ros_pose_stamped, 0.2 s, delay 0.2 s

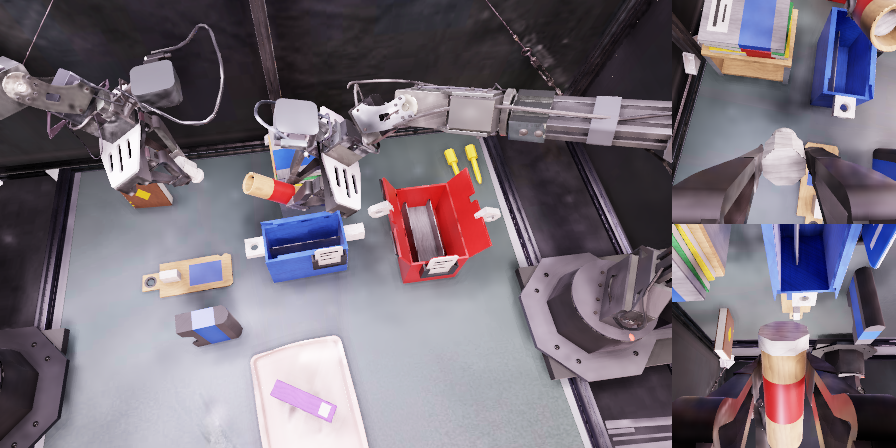R 193 -15 199, -1 72 -70, -100 0 1, 29. L 246 136 216, 5 -46 -89, -98 -19 4, 28. Camera -122 -38 732, 43 -6 -90, -14 -99 0
right_pose: {position: {x: 0.1926, y: -0.0153, z: 0.1985}, orientation: {x: -0.651, y: 0.652, z: 0.278, w: 0.272}}
right_gripper: {position: 0.0292}
left_pose: {position: {x: 0.2460, y: 0.1356, z: 0.2162}, orientation: {x: 0.752, y: -0.614, z: 0.169, w: 0.168}}
left_gripper: {position: 0.0277}

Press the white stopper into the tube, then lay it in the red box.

right_pose: {position: {x: 0.1925, y: -0.0152, z: 0.1985}, orientation: {x: -0.650, y: 0.652, z: 0.278, w: 0.273}}
right_gripper: {position: 0.0178}
left_pose: {position: {x: 0.2028, y: 0.1077, z: 0.2852}, orientation: {x: 0.668, y: -0.638, z: 0.272, w: 0.271}}
left_gripper: {position: 0.0163}
